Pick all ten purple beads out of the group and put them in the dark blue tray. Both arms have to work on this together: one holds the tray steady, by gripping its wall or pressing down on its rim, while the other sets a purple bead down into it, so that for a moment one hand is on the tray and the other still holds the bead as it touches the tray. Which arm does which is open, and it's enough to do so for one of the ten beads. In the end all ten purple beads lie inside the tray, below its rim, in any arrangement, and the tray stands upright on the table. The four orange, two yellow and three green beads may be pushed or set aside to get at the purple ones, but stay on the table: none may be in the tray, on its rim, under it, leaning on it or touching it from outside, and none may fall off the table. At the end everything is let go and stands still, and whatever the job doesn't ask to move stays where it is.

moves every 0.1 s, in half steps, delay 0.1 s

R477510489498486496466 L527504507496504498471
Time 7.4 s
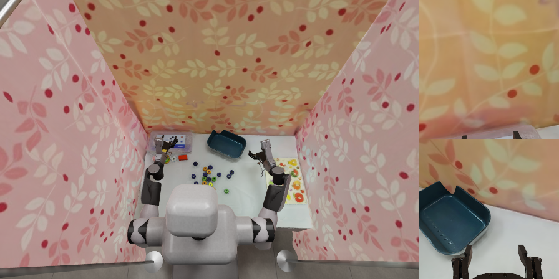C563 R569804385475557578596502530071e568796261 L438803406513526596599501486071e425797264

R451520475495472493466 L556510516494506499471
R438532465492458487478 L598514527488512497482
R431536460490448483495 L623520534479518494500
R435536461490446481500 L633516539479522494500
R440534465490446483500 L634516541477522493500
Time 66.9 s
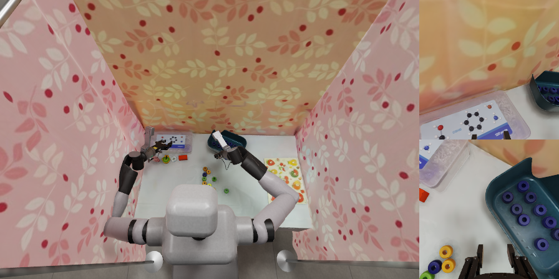C563 R509817381474586544590505543036e590764309 L437804397545556570589480459041e385774273

R414572307470586483500e397360659
R443586317473582475500e359350659
R486586359479566470500e369386620
R513578402489552471500e386422581
R521546457498528478500e430456542
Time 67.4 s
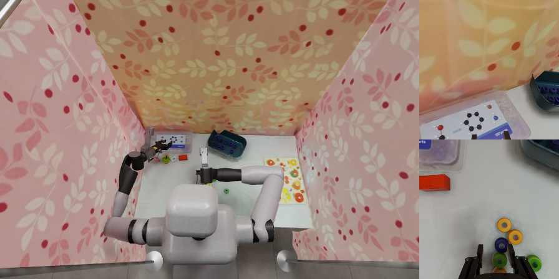C563 R491829354494593537600506500036e575753326 L437804397545556570589480459041e385774273

R506510495501502492500
R503496506
hold
hold
R502510498
R502520498
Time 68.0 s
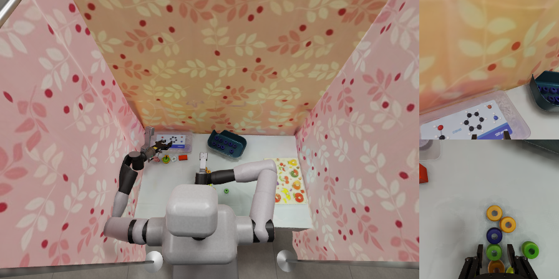C563 R493833351502593537600500494036e567748330 L437804397545556570589480459041e385774273

R502526504
R501524506
R499520510e490496503
R499518512e491494505
R502508520
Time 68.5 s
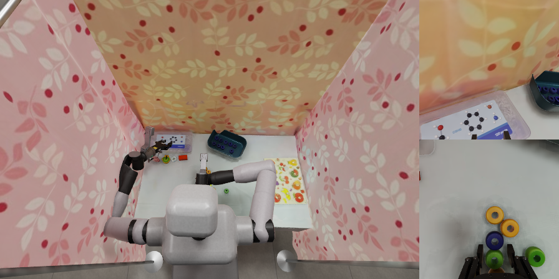C563 R493838353502593537600500494036e567749330 L437804397545556570589480459041e385774273

R502502520
R500498514
R499498506
hold
hold
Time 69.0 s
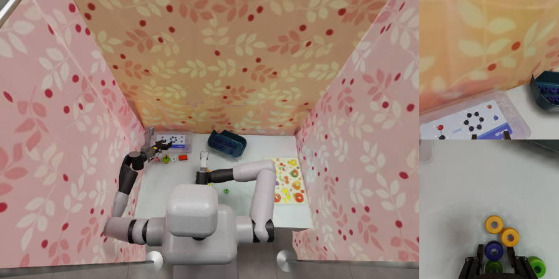C563 R494839356503593537600499494036e566748331 L437804397545556570589480459041e385774273

hold
R498498500502500500478
R498498500502500500478
R500476502500498500486
R502456504500498500488
R522430536504482502488
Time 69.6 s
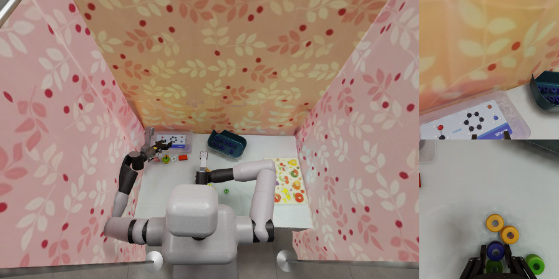C563 R494835356503593537600499495027e570744330 L437804397545556570589480459041e385774273

R541418560506464503488
R564426585508456503490
R571440593508450503490
R579460594508452503490e593468447
R579470594510452503490e575484449
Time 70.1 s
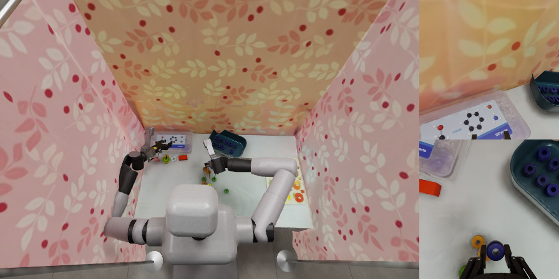C563 R505819374481591538591502541027e587732325 L437804397545556570589480459041e385774273

R580486587506454503490
R576492586506456503490
R555498558506476499490
R552512554504476500490
R534514536502476502490
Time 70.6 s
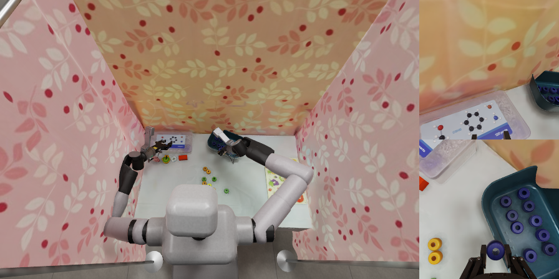C563 R518818390464588531569503573027e595729319 L437804397545556570589480459041e385774273

R561520561506472499490
R549550555506460501490
R558580552506468497490e466544524
R530582517500482498490e476550515
R512568499
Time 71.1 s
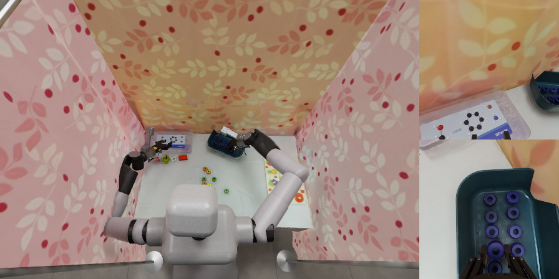C563 R529828401456586525549499587027e591732322 L437804397545556570589480459041e385774273

R499544492
R499532494
R500516498
R502508498
hold
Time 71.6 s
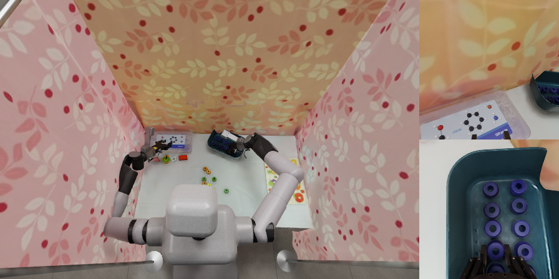C563 R529836400456587524548500588027e589737323 L437804397545556570589480459041e385774273

hold
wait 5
R500500502500500500514
R500498502500500500511
R500480498500500500507
R504462496
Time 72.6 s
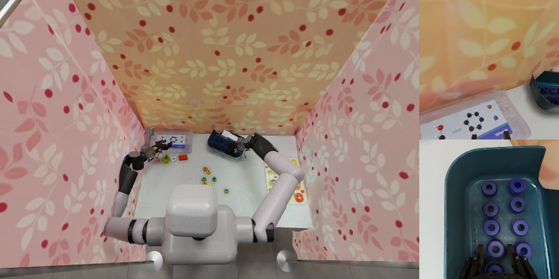C563 R530836400456587524548500588036e591736321 L437804397545556570589480459041e385774273

R530434495
R549414488
R575412483
R588418478
R598430475e561482431
